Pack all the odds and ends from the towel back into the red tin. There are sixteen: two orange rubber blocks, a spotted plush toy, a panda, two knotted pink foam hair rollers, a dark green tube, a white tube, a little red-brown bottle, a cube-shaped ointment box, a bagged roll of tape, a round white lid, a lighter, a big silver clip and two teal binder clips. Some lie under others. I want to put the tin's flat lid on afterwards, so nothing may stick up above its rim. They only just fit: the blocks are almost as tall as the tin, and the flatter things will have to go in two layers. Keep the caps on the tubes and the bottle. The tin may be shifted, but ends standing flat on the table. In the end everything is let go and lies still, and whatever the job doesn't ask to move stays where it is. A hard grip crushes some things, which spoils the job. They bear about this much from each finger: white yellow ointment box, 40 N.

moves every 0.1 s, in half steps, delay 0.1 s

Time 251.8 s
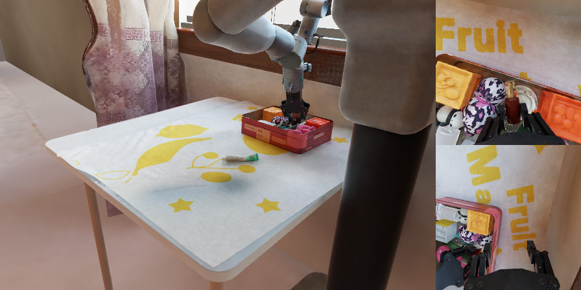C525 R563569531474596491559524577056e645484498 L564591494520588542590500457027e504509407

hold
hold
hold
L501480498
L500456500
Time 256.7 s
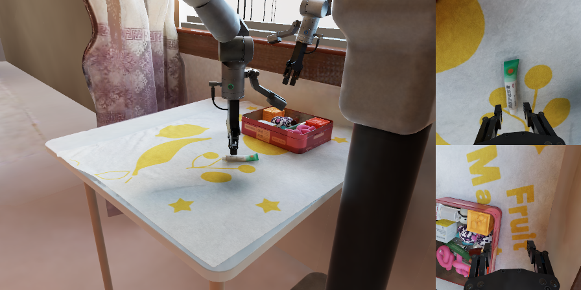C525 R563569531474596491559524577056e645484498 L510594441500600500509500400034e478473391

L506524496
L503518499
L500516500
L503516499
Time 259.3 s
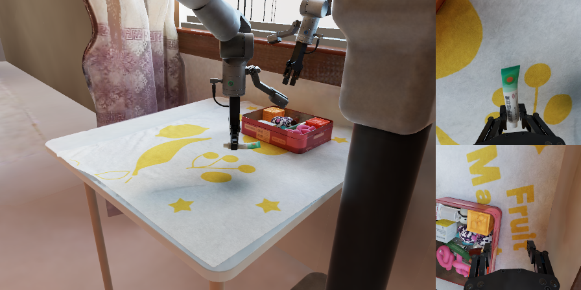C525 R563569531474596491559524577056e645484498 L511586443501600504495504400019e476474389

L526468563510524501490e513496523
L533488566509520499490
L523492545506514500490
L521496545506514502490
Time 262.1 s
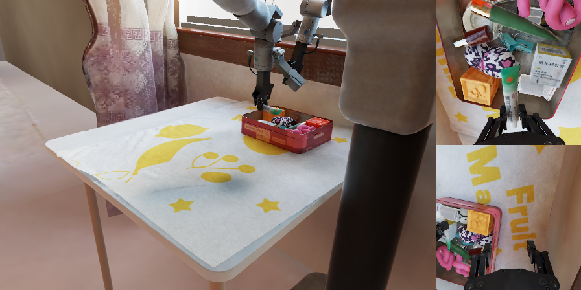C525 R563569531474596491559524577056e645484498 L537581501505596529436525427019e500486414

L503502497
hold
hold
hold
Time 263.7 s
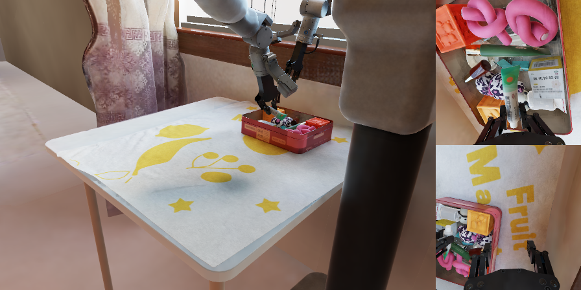C525 R563569531474596491559524577056e645484498 L544584496526593526417535457019e496491410

L502516501e505524497
L499514497e500524494
L499512497
L494512498
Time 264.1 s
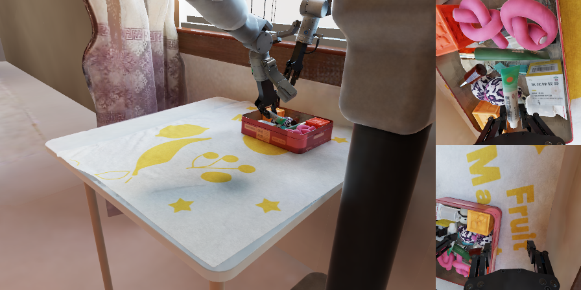C525 R563569531474596491559524577056e645484498 L544587495526593526417535457019e496494409

L496508499
L496506499500500500514
L496504499500500500507
L496502499e499514496
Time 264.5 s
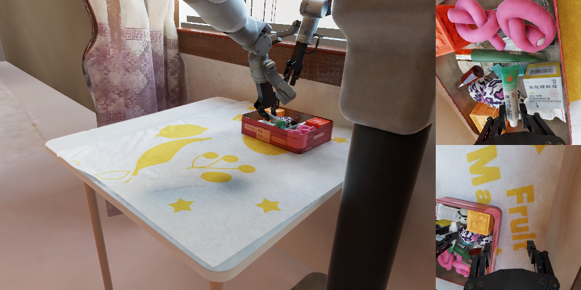C525 R563569531474596491559524577056e645484498 L544588495526593526417535457024e496495409

Le499514496
hold
hold
hold
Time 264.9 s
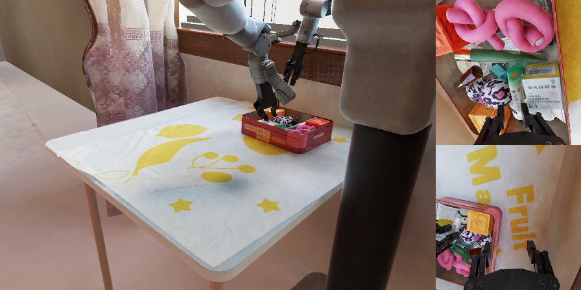C525 R563569531474596491559524577056e645484498 L543588495526593526417535457026e495495408

hold
L500480500
L500456500
L501430496500500500524
L502416488500500500524
L504412476503500499515
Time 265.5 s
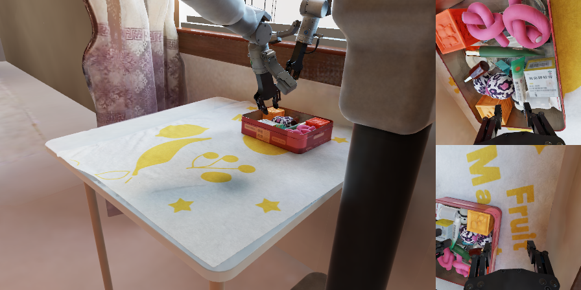C525 R563569531474596491559524577056e645484498 L543579493525594524417534456041e493492407

L504416468e460472468
L503450478e478488478
L506480496
hold
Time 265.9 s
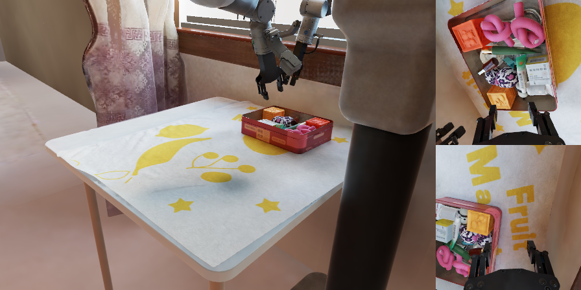C525 R563569531474596491559524577056e645484498 L544567489526593525417535457049e487487403

hold
hold
hold
hold
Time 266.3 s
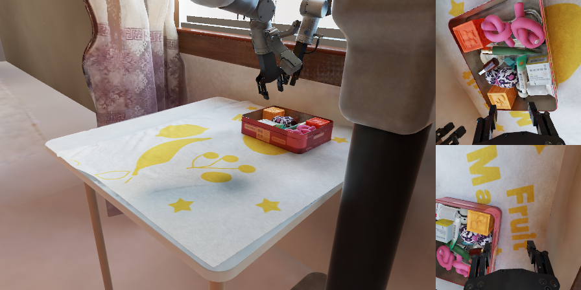C525 R563569531474596491559524577056e645484498 L544566489526593525417535457049e487487403

hold
hold
hold
hold
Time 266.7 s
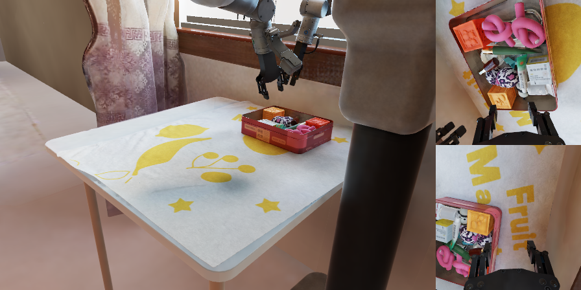C525 R563569531474596491559524577056e645484498 L544566489526593526417535457049e487487403

hold
hold
hold
hold
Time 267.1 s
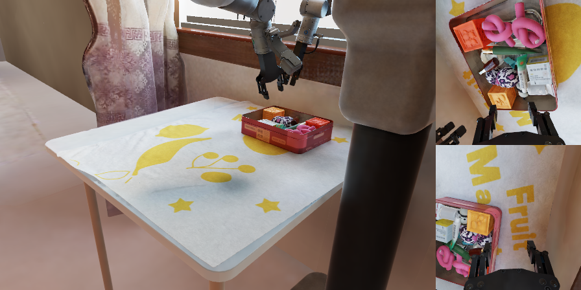C525 R563569531474596491559524577056e645484498 L544566489526593526417535457049e487487403

done
